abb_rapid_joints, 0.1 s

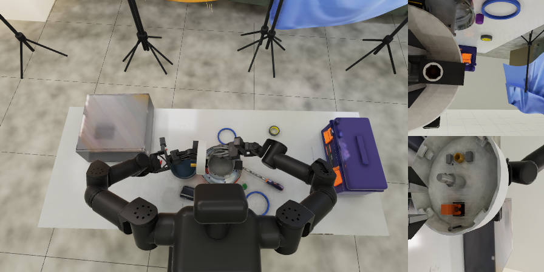R joints -55 -49 91 -93 -48 -10 32, 393 -16 197, 4 93 -37, 100 -4 -1, 28. L joints -59 59 -104 -91 138 23 -42, 381 100 202, 30 -95 -4, 8 -2 100, 34. Camera -19 35 1404, 38 1 -92, 3 -100 0
T_ROB_R: MoveAbsJ [-55.1,-49.1,90.6,-92.8,-48.5,-10.1,32.1], vmax, fine, tool0;
T_ROB_R: g_MoveTo 28.4;
T_ROB_L: MoveAbsJ [-58.5,59.3,-103.5,-91.3,138.3,23.0,-41.5], vmax, fine, tool0;
T_ROB_L: g_MoveTo 34.3;

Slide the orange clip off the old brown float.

T_ROB_R: MoveAbsJ [-54.4,-47.3,89.9,-89.8,-48.8,-12.7,33.5], vmax, fine, tool0;
T_ROB_R: g_MoveTo 28.0;
T_ROB_L: g_MoveTo 0.0;
